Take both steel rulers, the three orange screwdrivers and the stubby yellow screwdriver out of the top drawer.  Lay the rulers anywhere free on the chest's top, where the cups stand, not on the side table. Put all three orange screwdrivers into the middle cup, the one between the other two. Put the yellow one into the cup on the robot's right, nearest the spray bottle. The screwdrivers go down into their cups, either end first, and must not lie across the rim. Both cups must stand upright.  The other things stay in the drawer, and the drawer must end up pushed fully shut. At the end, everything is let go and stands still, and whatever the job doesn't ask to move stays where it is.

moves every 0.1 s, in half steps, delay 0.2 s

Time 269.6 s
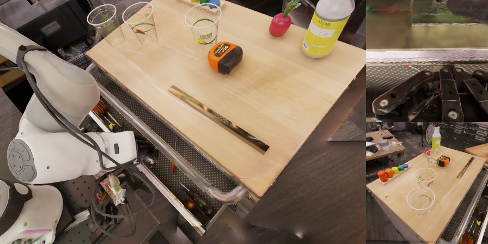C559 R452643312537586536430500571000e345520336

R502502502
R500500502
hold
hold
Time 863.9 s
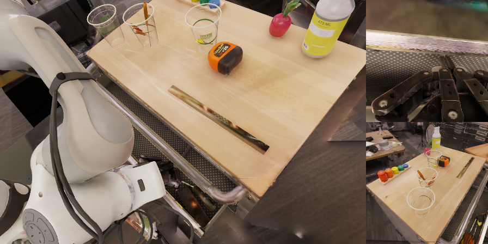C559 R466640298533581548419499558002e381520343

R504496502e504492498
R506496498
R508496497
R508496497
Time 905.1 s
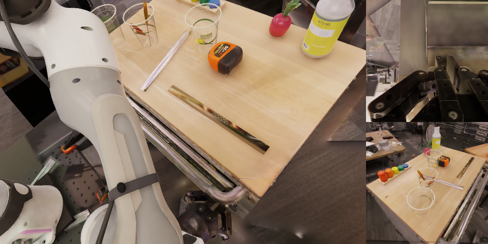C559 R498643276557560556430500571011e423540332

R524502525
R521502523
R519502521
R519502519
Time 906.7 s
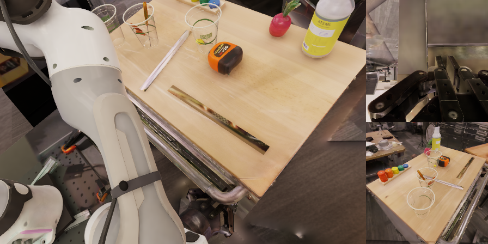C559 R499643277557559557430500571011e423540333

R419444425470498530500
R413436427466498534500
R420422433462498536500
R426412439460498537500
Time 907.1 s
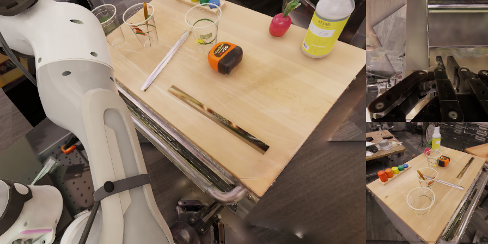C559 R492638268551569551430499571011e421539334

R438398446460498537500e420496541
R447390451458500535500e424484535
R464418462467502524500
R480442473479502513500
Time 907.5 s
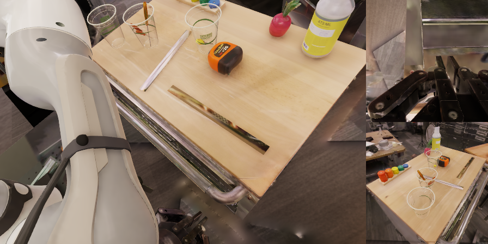C559 R483626261537583541429498570011e413538339

R490464475486504505500
R484488473490504505500
R482496475490504505500
R484496477490504505500
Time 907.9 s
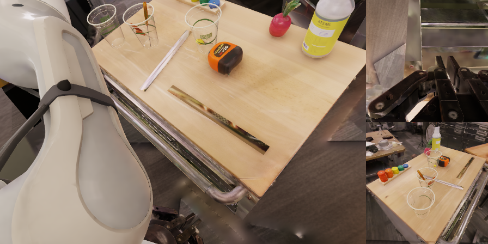C559 R482617260532588535428499570011e407536341

R489494481492502505500
R493494488494500502500
R498496496
hold
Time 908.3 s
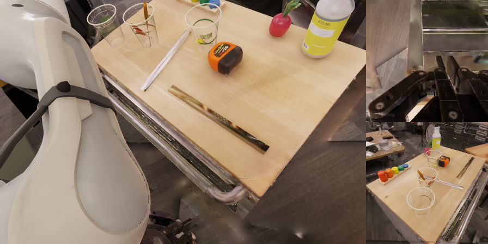C559 R480617257531590532429499571011e407536341

hold
hold
hold
hold
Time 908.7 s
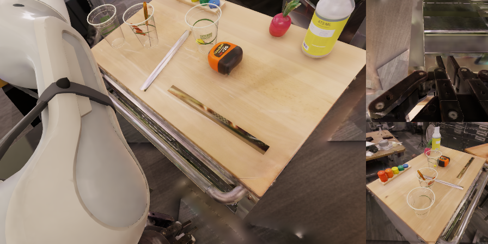C559 R480617257531590530429500571011e407537341

hold
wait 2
R491488511498500504510
R483478521495500508510
R476466530491500511522e431470518
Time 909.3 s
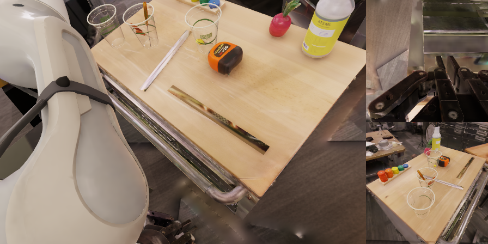C559 R480617257530590530429500570013e405537342

R472462536487500511514e415464519
R472462538487500511527
R473462542489500511518
R479464545489500511529
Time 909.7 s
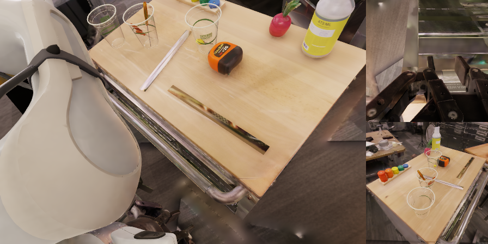C559 R476613260525593525429500571035e399536344

R478466539489500511522e420464505
R500500500500500500513
R500500500500500500500
R502510498
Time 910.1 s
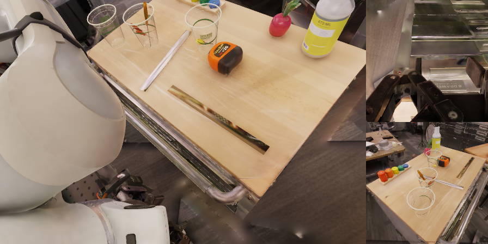C559 R472609264521595521429500571064e389534346

R500512494506502500500
R502510496
R504510498e522518501
R506510498e522520501
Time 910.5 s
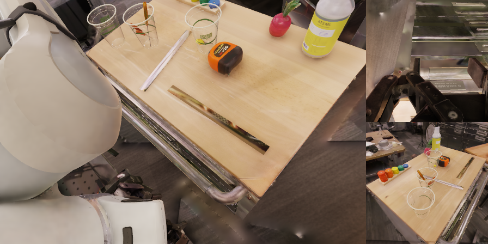C559 R472609264522596520430501571065e387532346

R506510498
R506508498
R506504500
R506502502
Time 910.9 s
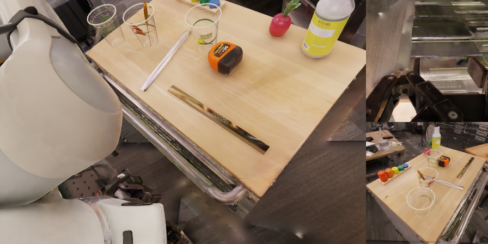C559 R472609264522595521430500572065e388532346

R506500502
hold
hold
hold
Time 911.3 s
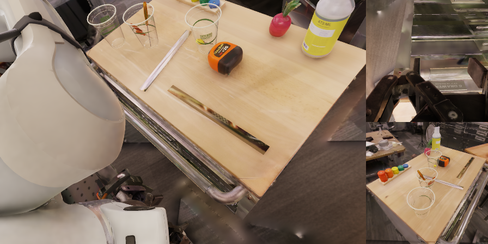C559 R472610264522595522430499571065e390534346

hold
hold
hold
hold
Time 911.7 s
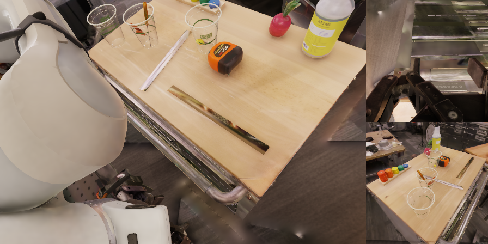C559 R473610263522595521429500571065e390535346

R496502506
R493506510
R491510515e478468497
R489512517e472462498
R487512521
R487512521
R485512523502502498506
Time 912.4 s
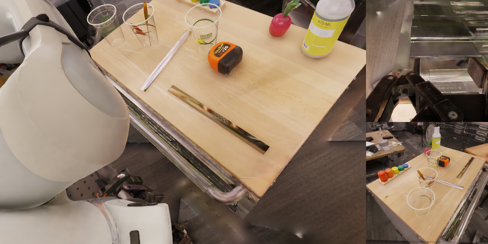C559 R472611264521595522429500570065e389535346

R485512521502502498506
R485512521500504498505e458454497
R485510521e456454495
R485508523
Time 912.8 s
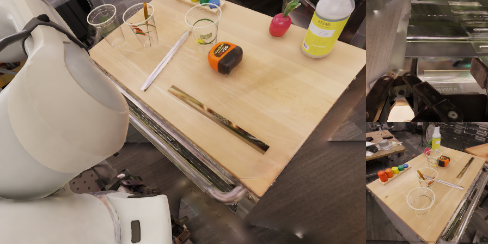C559 R471613267520595522428499569071e386534346

R484508525502506498500
R484508525502506498500
R485506519502508498500
R487506517502508500505
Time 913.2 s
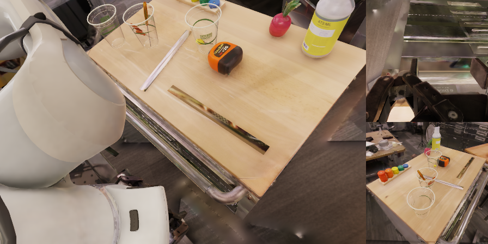C559 R470614269521595522427500568072e382532346

R487506517500508500505
R487508519500508500500
R485508523500508500500
R485506519500508500500
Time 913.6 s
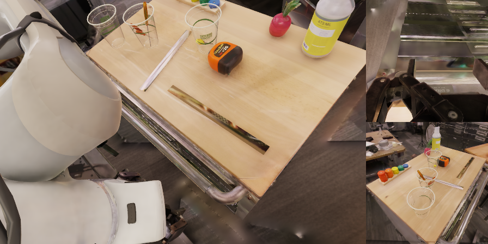C559 R469614271521595522427500568077e379532346

R485506519500508500500
R485506519500508498500e459460491
R485506519500508498500e459460491
R483508523502506500500
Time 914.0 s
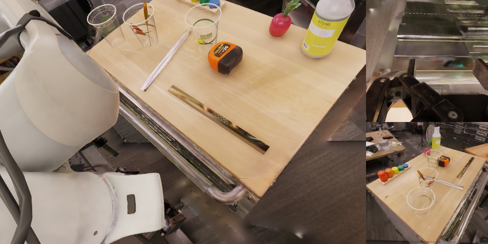C559 R468615273521595522427500568077e376532346

R485506519502506500500
R487506513502508500500
R490504507500508500500
R490504505500508500500
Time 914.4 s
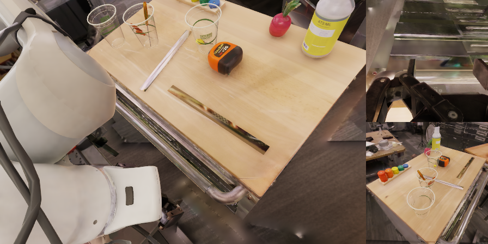C559 R467616276521595522427500568077e373531346

R492502505500508500500
R492502505500508500500
R492502507
R494502506
